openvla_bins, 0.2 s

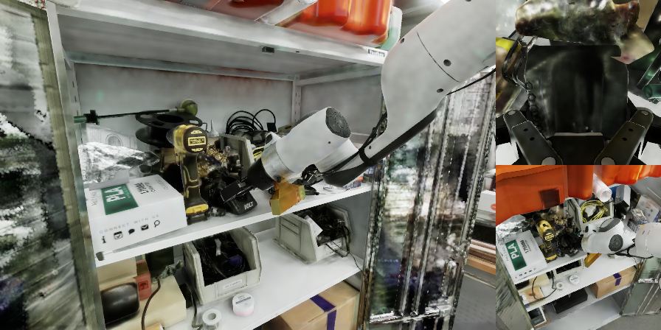R -48 87 658, -65 49 59, 59 -16 79, 86. Camera 572, 0 -98 -21

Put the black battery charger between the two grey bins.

131 122 125 128 128 128 131
